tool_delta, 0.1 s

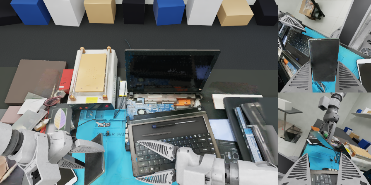R 3 594 85, -92 35 19, 4 -40 92, 99. L -159 615 97, 51 86 2, -75 45 -49, 80. Camera 752, 0 88 48, 100 0 0

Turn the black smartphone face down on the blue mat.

R517480518495519501509 L511497494512514483486
